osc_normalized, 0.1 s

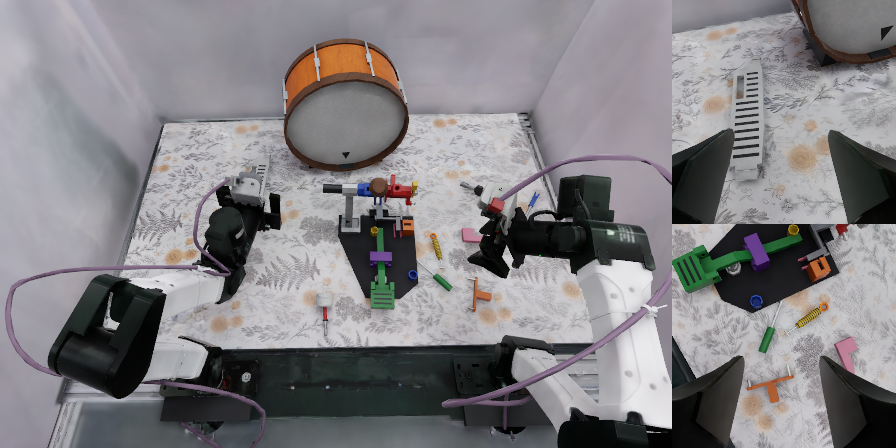R 207 -235 213, 44 66 -61, 87 -48 11, 60. L 372 214 139, 98 -14 -14, -15 -98 -9, 77. Camera -126 23 853, 51 2 -86, 0 -100 -2

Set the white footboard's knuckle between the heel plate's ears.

[-0.037, -0.005, -0.053, 0.010, -0.025, -0.042, -0.36, 0.048, 0.037, -0.050, -0.009, 0.017, 0.015, -0.76]
